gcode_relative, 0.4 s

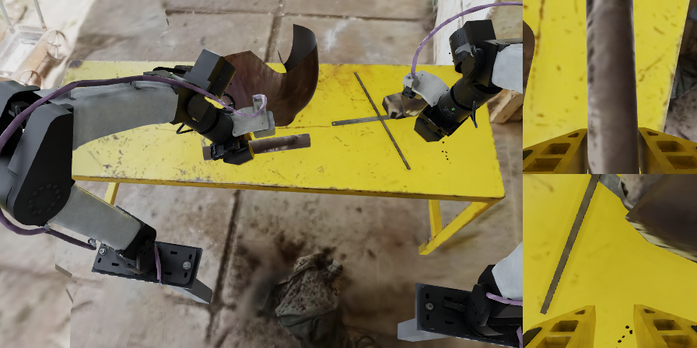R 352 -217 60, 13 18 -98, 80 -60 0, 25. L 253 147 66, 14 -44 -89, -95 -30 0, 30. Camera -114 -9 728, 42 16 -89, 18 -98 -9

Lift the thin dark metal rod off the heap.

T1 G91 G1 X0.3 Y-0.5 Z-0.2 A0.0 B0.0 C0.0 S24.5
T2 G91 G1 X-6.3 Y45.3 Z-2.2 A0.2 B0.0 C-1.1 S0.0
